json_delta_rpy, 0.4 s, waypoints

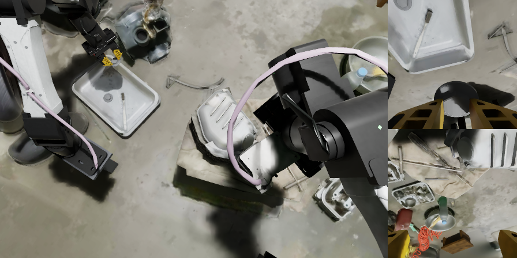R 231 -102 599, 27 3 -96, 31 94 12, 78. L 299 450 258, -3 -33 -94, 93 -36 9, 21. Camera 39 -24 1064, 23 14 -96, 52 -85 0

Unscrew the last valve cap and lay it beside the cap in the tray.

{"right": {"position": {"x": 5.3, "y": -7.9, "z": -8.1}, "rotation": {"roll": 1.0, "pitch": -0.2, "yaw": -11.4}}, "left": {"position": {"x": -14.8, "y": 32.6, "z": -75.5}, "rotation": {"roll": 8.6, "pitch": 2.7, "yaw": 6.1}, "grip": 0.00}}
